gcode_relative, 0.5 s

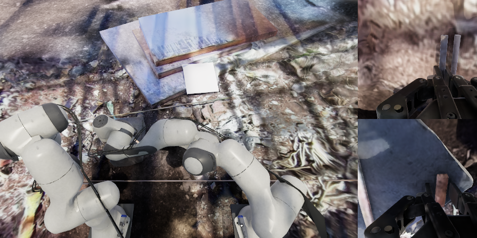R 358 379 132, 7 9 -99, -80 60 0, 31. L 200 613 17, -11 0 -99, 99 1 -11, 9. Camera -151 -15 1181, 57 3 -82, 1 -100 -2

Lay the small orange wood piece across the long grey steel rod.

T1 G91 G1 X-0.7 Y0.1 Z0.5
T2 G91 G1 X1.0 Y0.1 Z-0.6 A0.0 B0.0 C0.0 S0.0
